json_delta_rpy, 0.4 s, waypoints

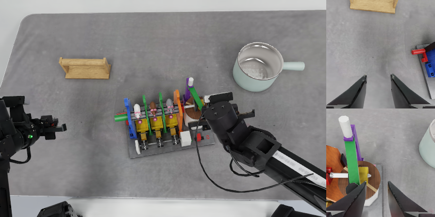R 311 -115 184, 76 12 -64, 18 -98 2, 24. L 250 333 216, 60 -9 -80, 2 -99 13, 26. Camera -1 2 866, 41 4 -91, 2 -100 -3

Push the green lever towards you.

{"right": {"position": {"x": -3.4, "y": 12.8, "z": 1.3}, "rotation": {"roll": 1.0, "pitch": 0.2, "yaw": 0.4}}, "left": {"position": {"x": -0.1, "y": 0.0, "z": 0.0}}}
